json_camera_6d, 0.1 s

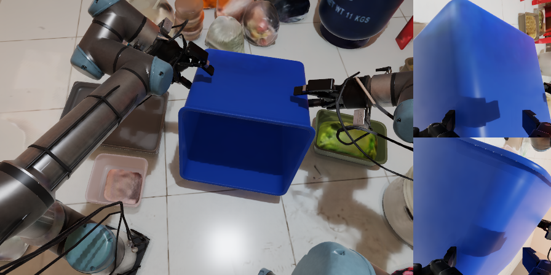R 255 -108 796, -75 -1 66, -64 -25 -73, 88. L -14 -160 819, 71 45 54, 68 -27 -68, 88. Camera 1016, 1 -45 -89
{"right": {"position": [0.255, -0.108, 0.796], "rotation": [-0.173, 0.968, -0.181, -0.635, -0.250, -0.731], "gripper": 0.088}, "left": {"position": [-0.014, -0.160, 0.819], "rotation": [0.164, -0.849, 0.502, 0.684, -0.269, -0.678], "gripper": 0.088}}

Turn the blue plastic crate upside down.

{"right": {"position": [0.246, -0.087, 0.786], "rotation": [-0.171, 0.979, -0.110, -0.642, -0.195, -0.741], "gripper": 0.087}, "left": {"position": [-0.015, -0.140, 0.809], "rotation": [0.173, -0.880, 0.442, 0.670, -0.224, -0.708], "gripper": 0.088}}
